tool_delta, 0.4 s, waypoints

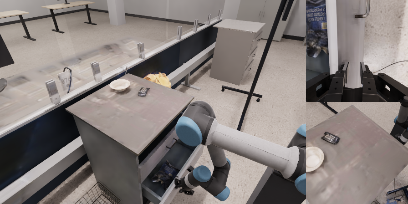R 140 1066 578, -31 92 23, 74 39 -55, 21. Camera 1511, -1 59 81, 100 2 0

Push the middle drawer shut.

R502468516508500500501
